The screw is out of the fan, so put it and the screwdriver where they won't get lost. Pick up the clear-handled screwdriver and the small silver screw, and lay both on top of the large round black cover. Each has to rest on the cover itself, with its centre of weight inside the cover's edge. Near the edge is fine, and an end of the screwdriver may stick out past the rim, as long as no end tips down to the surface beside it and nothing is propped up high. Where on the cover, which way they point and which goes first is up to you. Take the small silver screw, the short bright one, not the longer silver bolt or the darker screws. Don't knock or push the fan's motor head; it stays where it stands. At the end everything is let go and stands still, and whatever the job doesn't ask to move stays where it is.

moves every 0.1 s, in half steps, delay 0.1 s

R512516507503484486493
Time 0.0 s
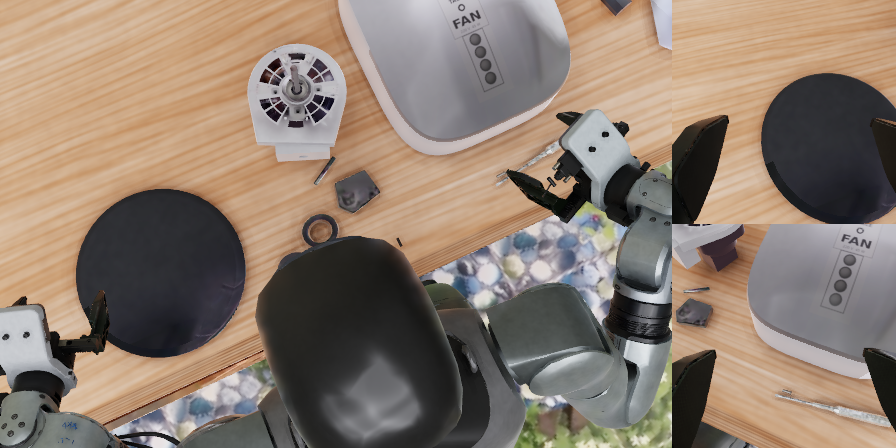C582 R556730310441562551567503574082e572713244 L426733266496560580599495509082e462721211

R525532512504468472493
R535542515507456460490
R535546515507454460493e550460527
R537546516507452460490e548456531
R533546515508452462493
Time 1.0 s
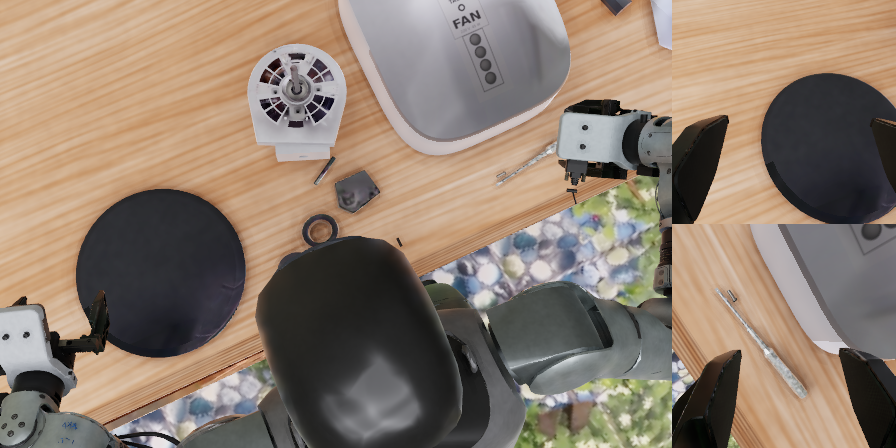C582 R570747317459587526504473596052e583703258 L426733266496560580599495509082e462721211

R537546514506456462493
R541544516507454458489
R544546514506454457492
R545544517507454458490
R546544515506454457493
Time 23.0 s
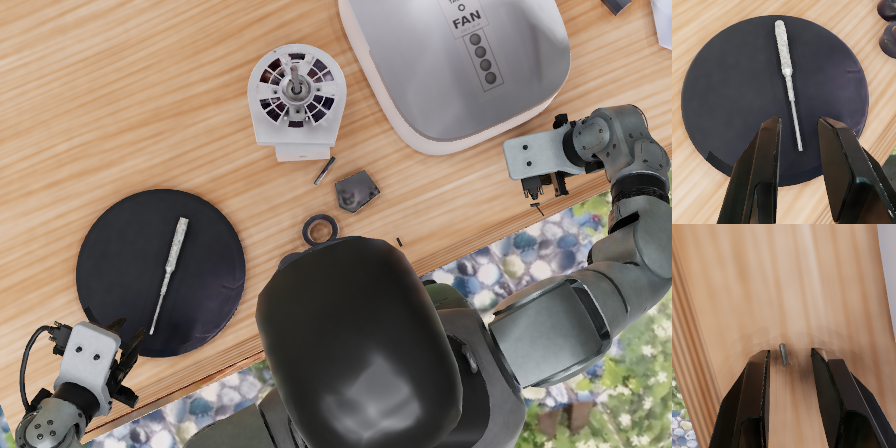C582 R563773311465594494480499598021e575707275 L442748258529566569592501460020e458707194

R497508490
R499508491
R499508491
R499508491
R499508491
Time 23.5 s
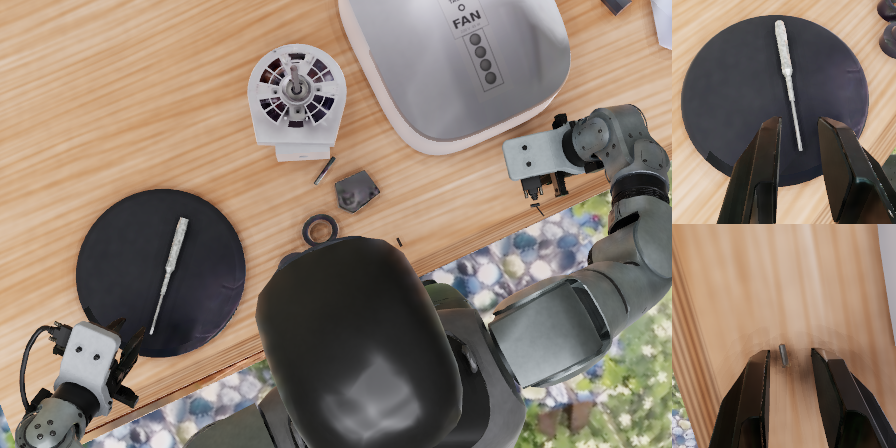C582 R563773311466594494479499598021e575707275 L442747258529566569592501460020e458707194

R499508491
R499508491
R498508493
R498508493496500499478
R499508491496500499478
R499504491496500499490
R500504489
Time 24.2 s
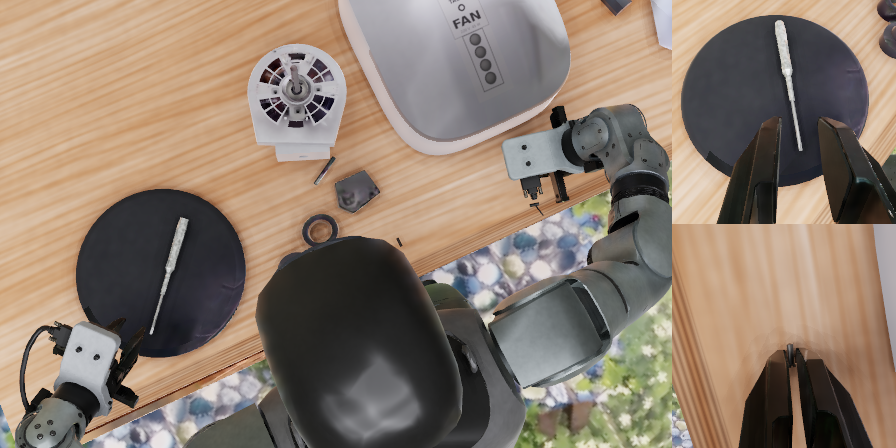C582 R562773312466594495479498598004e575707275 L442747258529566569592501460020e458707194

R500504489
R500504489
R500488489
R500472489
R500458494
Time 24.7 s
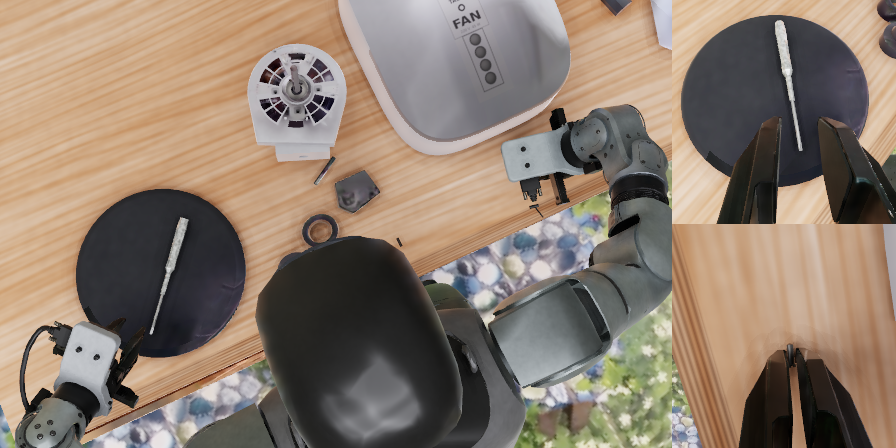C582 R563773310467594492479501598004e575707274 L442747258529566569592501460020e458707194

R495446513
R496462511
R496478509
R498490506
R500494504
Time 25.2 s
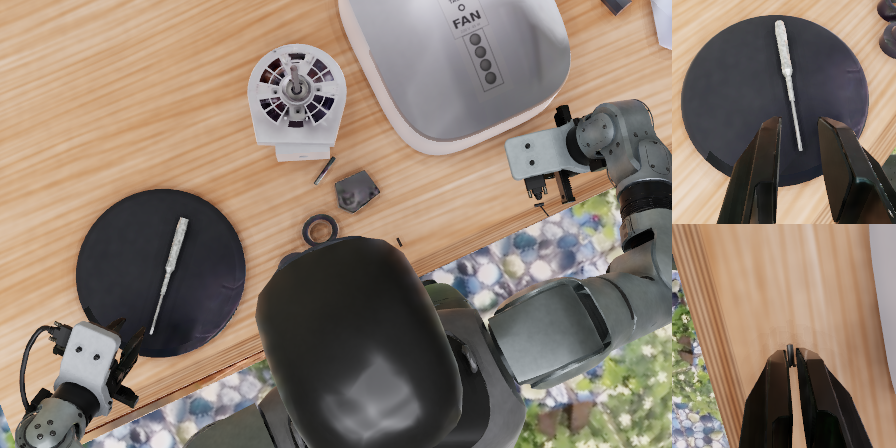C582 R562767310467594492479501598004e579705271 L442747258529566569592501460020e458707194

R500494504
R500494504
R500496504
hold
hold
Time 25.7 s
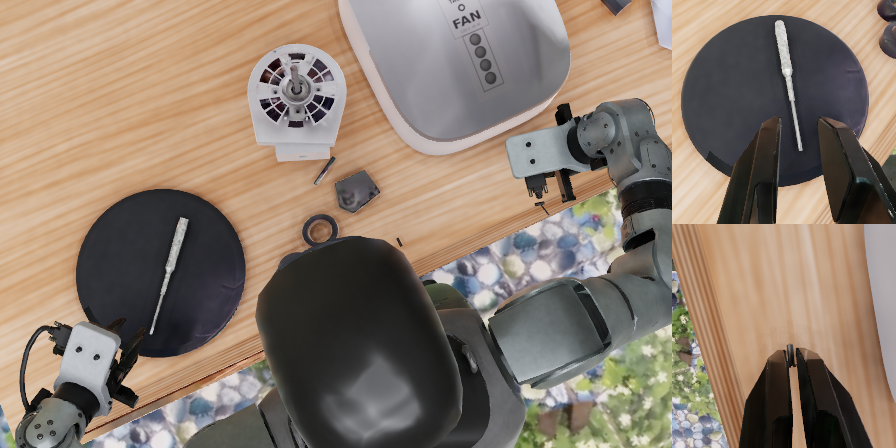C582 R563766310467594492479501598004e579706270 L442747258529566569592501460020e458706194

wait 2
R454478485502492501496 L480496484
R410456468502484501496 L463494469
R372440460504478501496 L448490457
R364436457503478499496 L445490453
R367446450501478496496e489504524 L445488453
R366452447501476496496e476504547 L445488453
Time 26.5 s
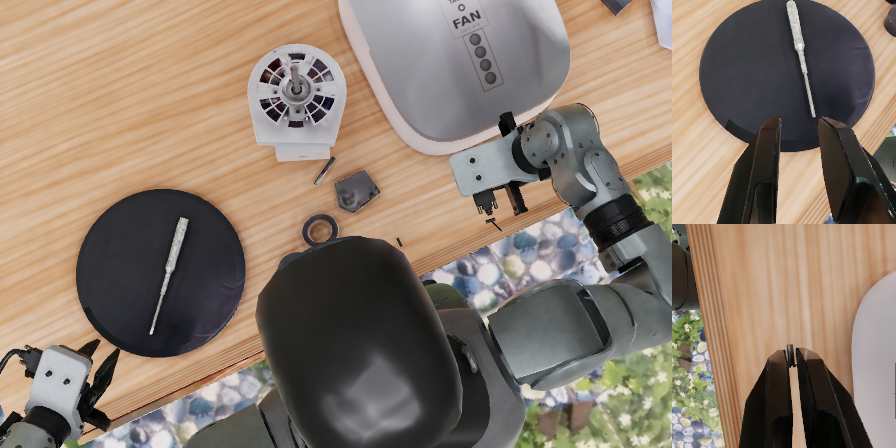C582 R542756303467594489467500594004e578708267 L434746251530567568592500460020e456705194

R364468440499476497496 L464490471
R362482435498476499496 L482496487
R368498437500478496496 L494496498e491484496
R370508438500476494496e390522563 L496496500e489482496
R369522440500476494496e379512555
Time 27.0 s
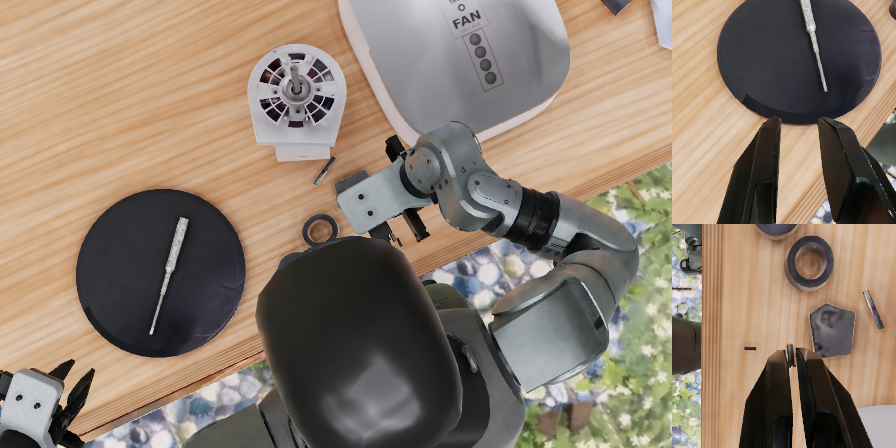C582 R510749293470594484450499587004e564712279 L428745246530567568592501460020e454704195

R374532442501478492496
R371536438498482493496
R373532452502486494496
R370532466504490495496
R364528470505492498496e365464472
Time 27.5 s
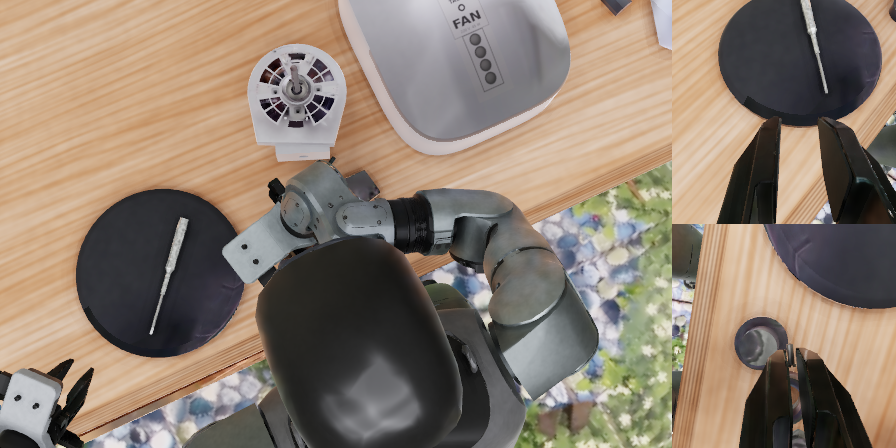C582 R480754281474594479438501579004e535713284 L428745246529566569592501460020e453702195

R386540478504498495496e383458464 Le493484497
R409548485 Le491484496
R452554492
R478550496
R494536500
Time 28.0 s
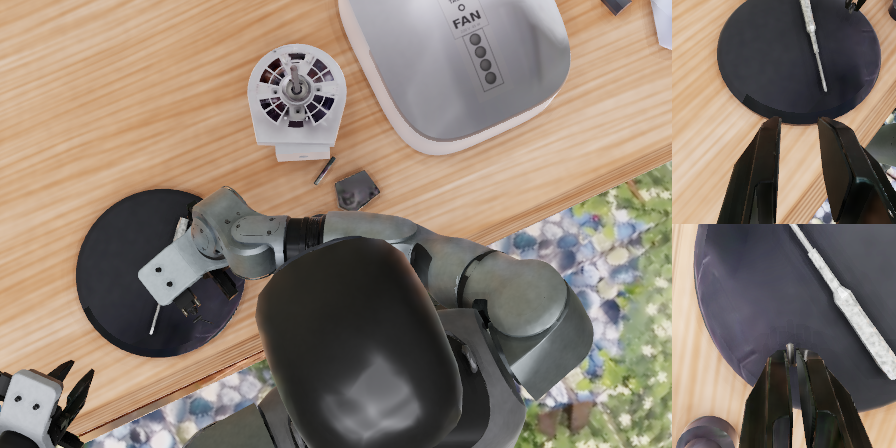C582 R460763277477595480438502578004e513706276 L428745246530566569592500460020e452700194

R491520495503494503496
R488504493505492504496
R488496493505494504496
R490496492504494501496
R490496492503494503496
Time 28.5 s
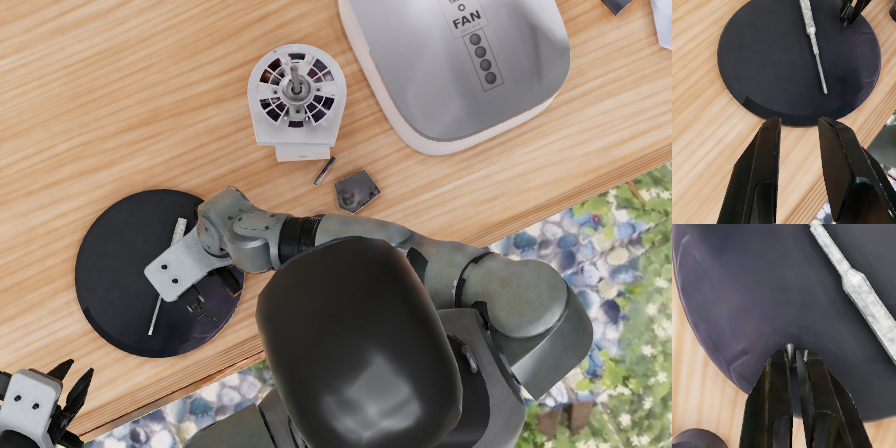C582 R460767278477595480438502579004e511705275 L428745246529566569592500460020e452700194

R492496493504494501496
R492496493504494501496
R496496494
R495496496
R496496499
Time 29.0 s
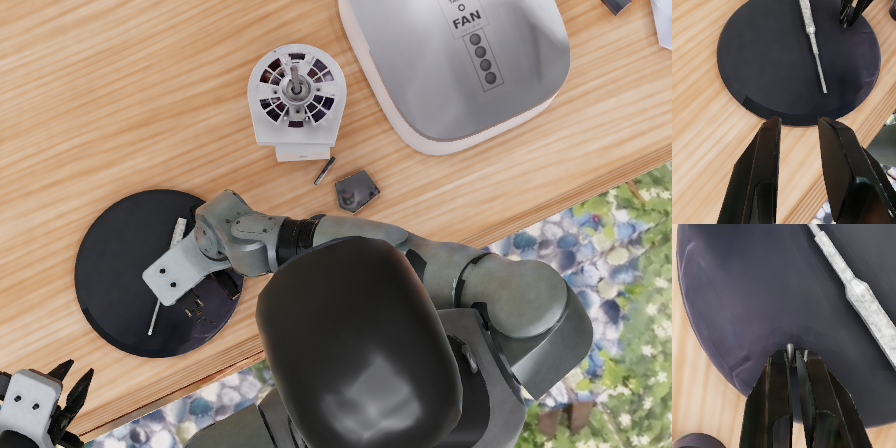C582 R459767277477595479437501578004e511705274 L428745246529566569592500460020e452700194

R497498501
hold
hold
hold
hold
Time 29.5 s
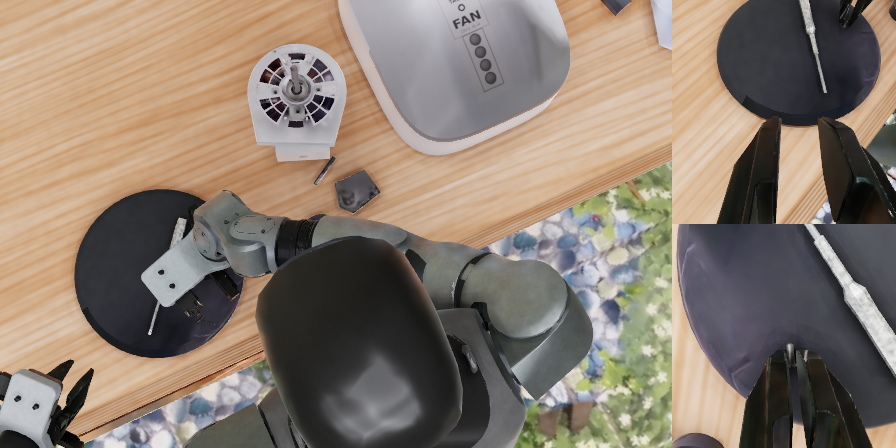C582 R459767277477595480436501577004e511705274 L428745246529566569592500460020e452700194

R500500500502500501514
R498500499499500502511
R498500499499500502507
hold
hold
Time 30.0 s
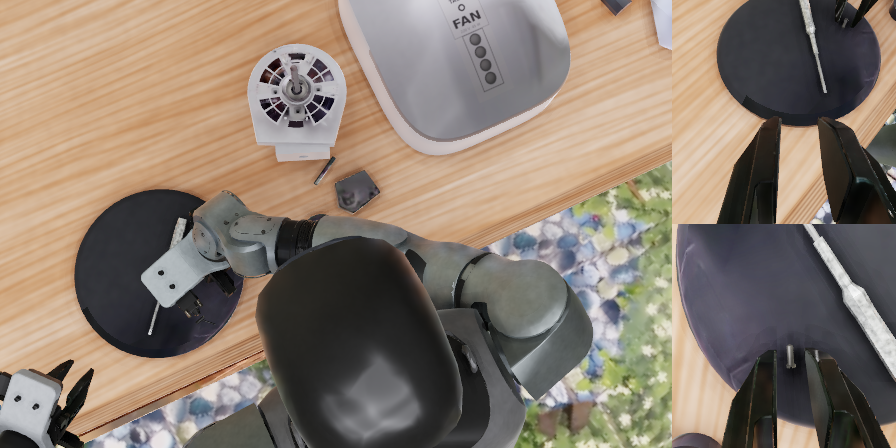C582 R459767277476595480436500577014e511705275 L428745246529566569592500460020e452700194

hold
R509466504
R519430507
R563420513
R602430502
R636448507
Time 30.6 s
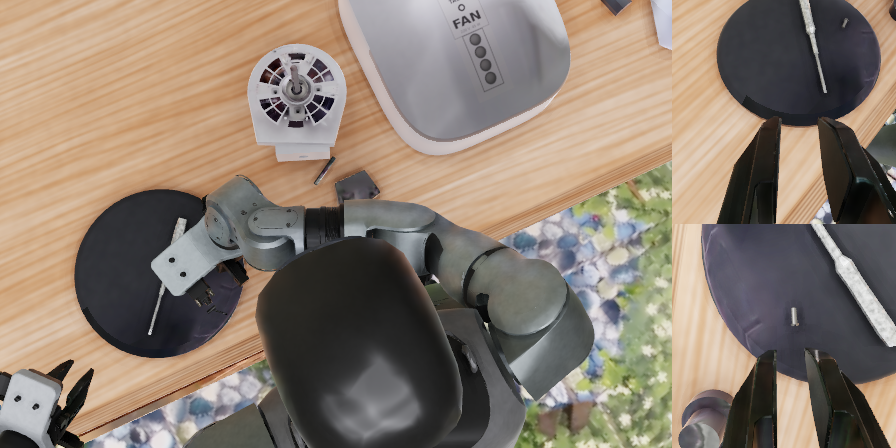C582 R467758280477595480438502578014e520708281 L428745246529566569592500460020e452700194

R633448493500494504500
R585464496
R528474489500496506500e530492516
R497490492e501492509
R501498498
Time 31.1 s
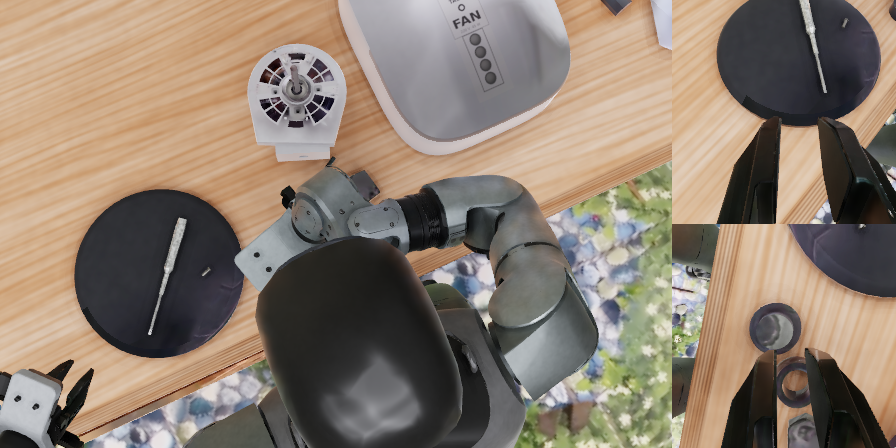C582 R487751280477595480436501577014e540712288 L428745246529566569592500460020e452700194

hold
R499496504
R499498504
R499498504
hold
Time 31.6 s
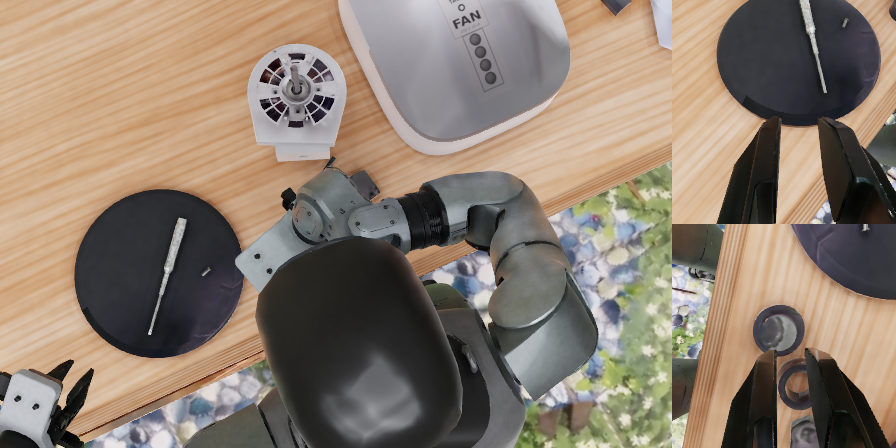C582 R487751280477595479436501577014e540711289 L428745246529566569592500460020e452700194

hold
hold
hold
hold
hold
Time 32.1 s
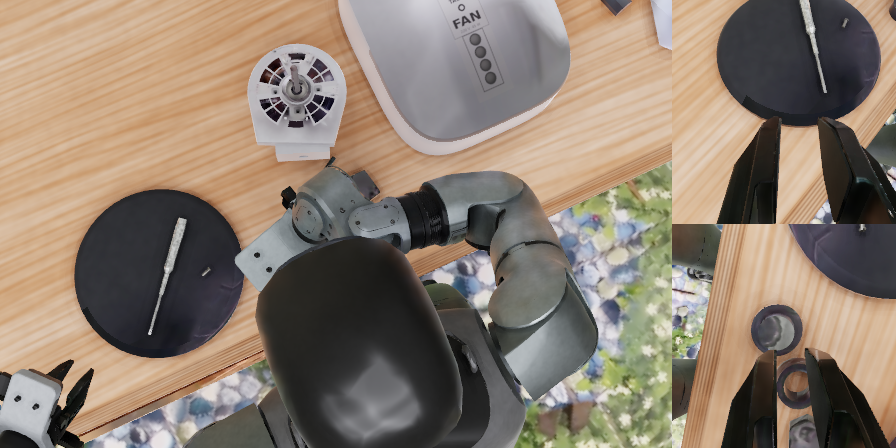C582 R487751280476595480436501577014e540711289 L428745246529566569592500460020e452700194

hold
hold
hold
hold
hold
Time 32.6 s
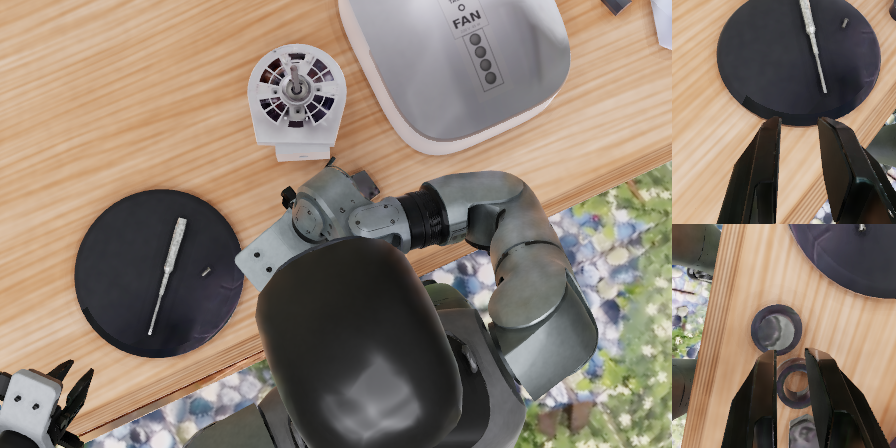C582 R487751280476595480436500577014e540711289 L428745246529566569592500460020e452700194

done
